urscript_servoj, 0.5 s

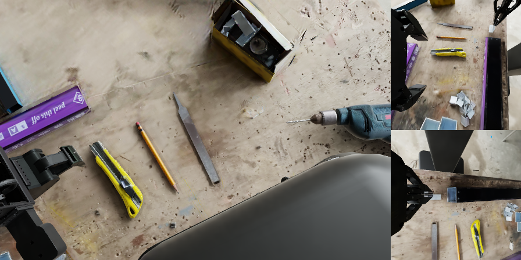R joints -3 -47 76 -138 10 69 26, 116 -64 32, 0 34 -94, 100 -1 0, 1. L joints -73 60 -115 -106 -35 -22 -38, 322 198 86, 1 -27 -96, -17 95 -26, 105. Camera 162 20 898, 17 -8 -98, -41 -91 0
servoj([-0.0577, -0.8169, 1.3341, -2.4010, 0.1799, 1.2085, 0.4484]) # right
rq_move(253) # right
servoj([-1.2791, 1.0558, -2.0140, -1.8522, -0.6149, -0.3772, -0.6715]) # left
rq_move(5) # left

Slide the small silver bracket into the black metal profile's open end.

servoj([-0.1034, -0.7914, 1.3930, -2.3907, 0.2025, 1.2186, 0.4713]) # right
rq_move(255) # right
servoj([-1.2988, 1.1082, -2.0137, -1.8296, -0.6326, -0.4532, -0.6005]) # left
rq_move(0) # left
